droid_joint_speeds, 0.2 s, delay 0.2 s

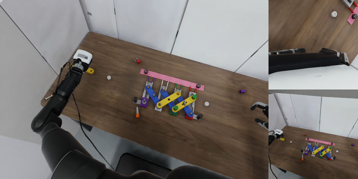R joints -3 -57 1 -11 -33 -14 18, 418 -347 137, 16 31 -94, 79 53 31, 37, tips -47 130 169, -44 182 167, -39 122 101, -55 121 97, -76 122 92. L joints -17 53 -16 18 59 11 -23, 472 530 32, 3 25 -97, 100 -7 1, 44, tips 30 126 178, 28 186 176, 27 120 107, 46 120 106, 67 124 106. Camera 56 99 807, 42 13 -90, 31 -95 0

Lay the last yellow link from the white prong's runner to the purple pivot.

[0.00, 0.00, 0.00, 0.00, 0.00, 0.00, 0.00, 0.53, 0.000, 0.000, 0.000, 0.000, 0.000, 0.000, 0.000, 0.000, 0.000, 0.000, 0.000, 0.000, 0.000, 0.000, 0.000, 0.00, -0.06, -0.02, 0.11, 0.03, -0.02, 0.10, 0.46, 0.000, 0.000, 0.000, 0.000, 0.000, 0.000, 0.000, 0.000, 0.000, 0.000, 0.000, 0.000, 0.000, 0.000, 0.000]
